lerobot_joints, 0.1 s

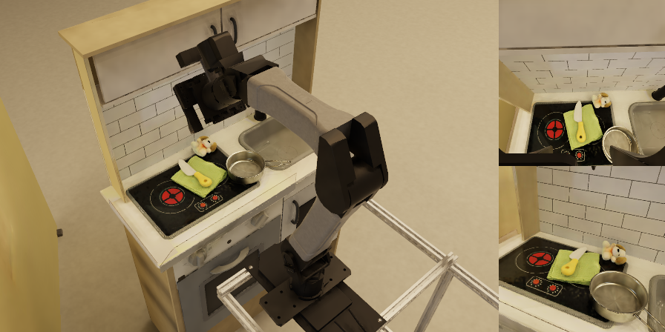R joints 0 73 71 -41 -1 0, 340 0 223, 73 1 -68, 0 -100 -1, 74. Camera -364 426 903, 56 -43 -70, -61 -79 0
{"j1.pos": -0.2, "j2.pos": 73.5, "j3.pos": 70.9, "j4.pos": -40.6, "j5.pos": -0.6, "j6.pos": 0.1, "grip.pos": 100}

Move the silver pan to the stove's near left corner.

{"j1.pos": -1.5, "j2.pos": 73.0, "j3.pos": 68.7, "j4.pos": -40.2, "j5.pos": -1.6, "j6.pos": -2.0, "grip.pos": 51}
